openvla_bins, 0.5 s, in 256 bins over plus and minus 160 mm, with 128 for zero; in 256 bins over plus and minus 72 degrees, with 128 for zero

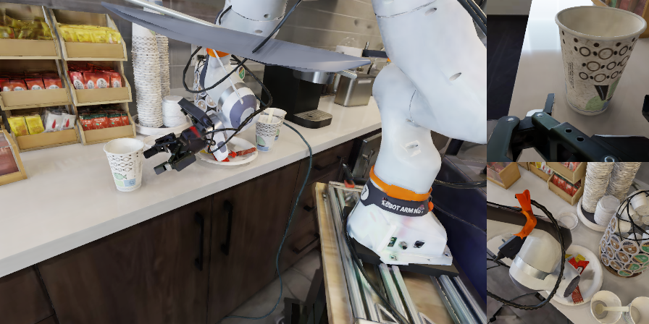R -246 4 680, -81 48 -35, -56 -45 69, 88. Camera 397, 9 -88 -47

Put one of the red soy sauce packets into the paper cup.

166 101 147 186 121 112 246
